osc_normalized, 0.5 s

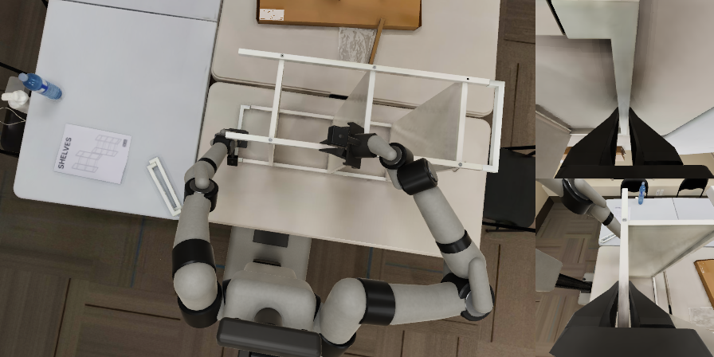R 398 -80 509, -1 74 -67, 100 2 0, 15. L 494 210 22, 35 0 -94, -3 100 -1, 14. Camera 227 38 1309, 8 2 -100, 15 -99 0

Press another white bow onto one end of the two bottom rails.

[0.018, -0.019, 0.001, -0.020, -0.002, -0.012, 1.00, 0.005, 0.056, -0.001, 0.020, -0.008, 0.014, 1.00]
